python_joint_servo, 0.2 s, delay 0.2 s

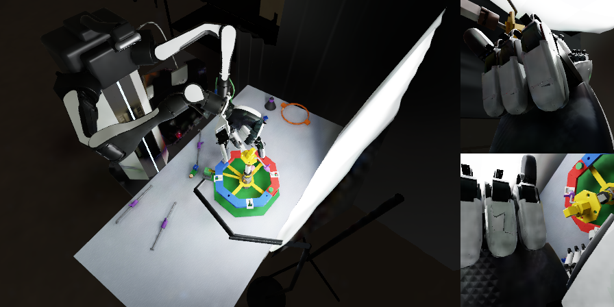R joints 19 -101 80 -39 -59 -94, 560 39 391, 42 -47 -77, -58 -80 17, 90, tips 35 125 70, 36 9 77, 23 74 8, 39 72 -5, 53 72 -17. L joints 59 -55 49 -12 -85 92, 439 169 176, 47 -64 -60, 60 -26 75, 40, tips 29 -106 73, 31 -40 76, 20 -74 9, 32 -73 -5, 47 -73 -20. Camera 792 -290 1024, -36 40 -84, 74 67 0
right.servo_j([0.339, -1.769, 1.400, -0.680, -1.025, -1.646])
right.gripper.move(0.090)
right.move_thumb(0.035, 0.125, 0.070)
right.move_index(0.036, 0.009, 0.077)
right.move_middle(0.023, 0.074, 0.008)
right.move_ring(0.039, 0.072, -0.005)
right.move_little(0.053, 0.072, -0.017)
left.servo_j([1.023, -0.958, 0.851, -0.216, -1.477, 1.612])
left.gripper.move(0.040)
left.move_thumb(0.029, -0.106, 0.073)
left.move_index(0.031, -0.040, 0.076)
left.move_middle(0.020, -0.074, 0.009)
left.move_ring(0.032, -0.073, -0.005)
left.move_little(0.047, -0.073, -0.020)

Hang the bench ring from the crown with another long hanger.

right.gripper.move(0.095)
left.servo_j([1.154, -0.948, 0.903, 0.087, -1.529, 1.625])
left.gripper.move(0.050)
left.move_thumb(0.029, -0.107, 0.073)
left.move_index(0.030, -0.039, 0.076)
